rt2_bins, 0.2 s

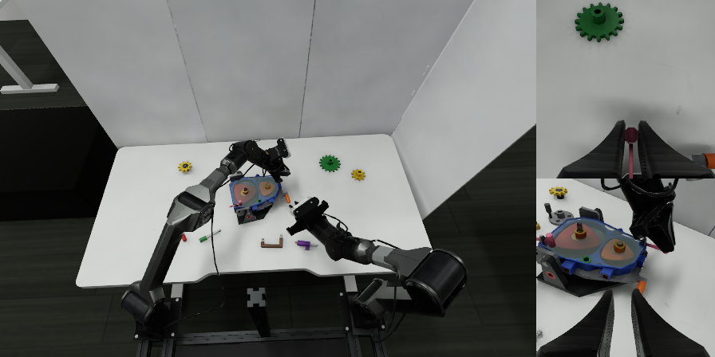R 278 -118 160, 77 46 -44, 56 -82 12, 13. L 464 -103 90, 13 -62 -77, -98 -21 1, 10. Camera -154 -43 970, 56 1 -83, -2 -100 -2

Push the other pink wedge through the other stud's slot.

0 128 128 128 128 128 128 222 127 132 128 128 128 128 255
